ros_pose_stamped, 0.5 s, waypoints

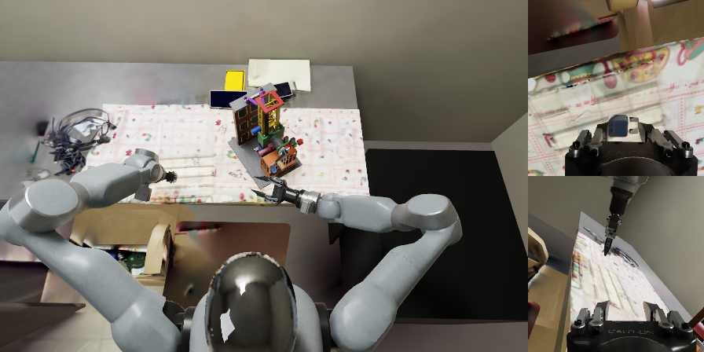R 491 7 107, 42 89 -17, 78 -25 58, 49. L 538 330 82, 35 -1 -94, 24 97 8, 41. Camera -1 -19 1221, 43 -1 -90, -2 -100 0
right_pose: {position: {x: 0.4914, y: 0.0075, z: 0.1067}, orientation: {x: -0.489, y: -0.589, z: -0.622, w: 0.162}}
right_gripper: {position: 0.0488}
left_pose: {position: {x: 0.5384, y: 0.3296, z: 0.0825}, orientation: {x: 0.128, y: 0.975, z: 0.017, w: 0.179}}
left_gripper: {position: 0.0414}

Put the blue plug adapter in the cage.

right_pose: {position: {x: 0.4904, y: 0.0584, z: 0.1176}, orientation: {x: -0.553, y: -0.515, z: -0.555, w: 0.347}}
right_gripper: {position: 0.0500}
left_pose: {position: {x: 0.5101, y: 0.1684, z: 0.1082}, orientation: {x: 0.120, y: 0.971, z: 0.033, w: 0.204}}
left_gripper: {position: 0.0000}
